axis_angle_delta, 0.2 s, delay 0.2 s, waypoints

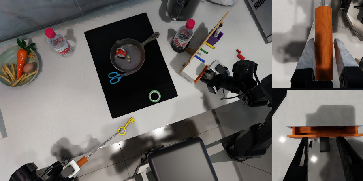R 302 -323 63, 60 35 -72, 48 -88 -2, 34. L 162 299 112, 11 -40 -91, -96 -29 1, 22. Camera 230 24 906, 15 -6 -99, -38 -93 0

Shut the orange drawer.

right position: 0.2 0.5 0.5; rotation: 0.04 -0.88 0.46 1.1; gripper: 3.4
left position: 0.0 0.0 0.0; rotation: 0.57 -0.50 0.65 0.8; gripper: 0.0
